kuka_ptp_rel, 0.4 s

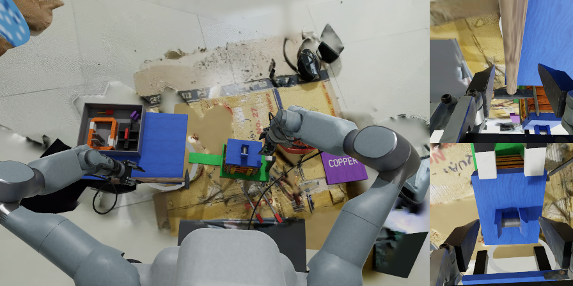R joints 40 64 -117 82 -112 15 30, 503 -143 259, 2 25 -97, -100 6 0, 63. L joints -39 -31 131 -86 133 18 -29, 362 319 207, 4 -50 -86, 100 7 0, 44. Camera 71 31 1518, 33 1 -95, 6 -100 1

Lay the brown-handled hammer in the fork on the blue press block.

R: GRIP(63.6)
L: PTP_REL {A1 8.16, A2 -4.90, A3 -2.95, A4 3.15, A5 -1.85, A6 0.70, A7 4.76}
L: GRIP(44.5)
